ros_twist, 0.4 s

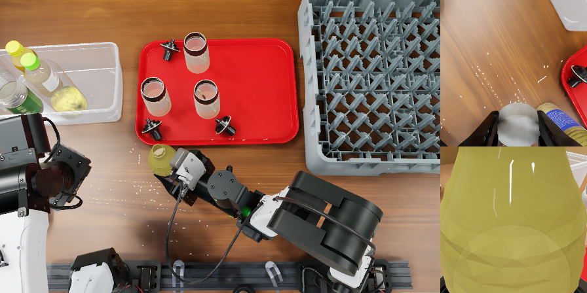R 236 134 93, 51 83 -23, 85 -53 1, 64. L 195 296 193, 33 7 -94, 82 -52 25, 29. Camera 18 5 889, 31 1 -95, -1 -100 -2

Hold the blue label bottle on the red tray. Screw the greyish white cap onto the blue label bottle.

right_twist: {linear: {x: 0.000, y: 0.000, z: 0.000}, angular: {x: 0.00, y: 0.00, z: 0.00}}
right_gripper: {position: 0.023}
left_twist: {linear: {x: 0.031, y: -0.140, z: 0.091}, angular: {x: -0.42, y: 0.16, z: 0.75}}
left_gripper: {position: 0.000}
